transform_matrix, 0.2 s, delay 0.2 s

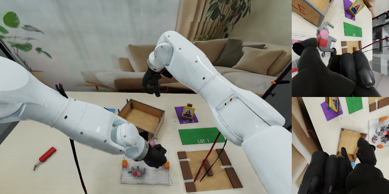R 562 -55 267, -42 -23 -88, -76 -44 48, 46, tips -15 -123 199, -13 -180 195, -20 -127 109, -5 -129 101, 11 -125 93. L 345 -45 113, 62 -3 -79, -36 -90 -25, 42, tips -31 108 193, -31 161 188, -33 122 110, -15 126 104, -3 128 97. Camera 82 -11 704, 72 1 -70, 0 -100 -1
right matrix: 0.494 -0.763 -0.417 0.562 -0.870 -0.436 -0.231 -0.055 -0.006 0.476 -0.879 0.267; gripper: 0.046; thumb: -0.015 -0.123 0.199; index: -0.013 -0.180 0.195; middle: -0.020 -0.127 0.109; ring: -0.005 -0.129 0.101; little: 0.011 -0.125 0.093
left matrix: 0.698 -0.361 0.618 0.345 -0.441 -0.897 -0.026 -0.045 0.564 -0.255 -0.786 0.113; gripper: 0.042; thumb: -0.031 0.108 0.193; index: -0.031 0.161 0.188; middle: -0.033 0.122 0.110; ring: -0.015 0.126 0.104; little: -0.003 0.128 0.097

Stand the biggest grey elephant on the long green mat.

right matrix: 0.568 -0.704 -0.426 0.542 -0.823 -0.492 -0.286 -0.026 -0.008 0.513 -0.859 0.274; gripper: 0.047; little: 0.011 -0.125 0.092
left matrix: 0.605 -0.346 0.717 0.374 -0.557 -0.828 0.070 -0.032 0.569 -0.442 -0.694 0.143; gripper: 0.026
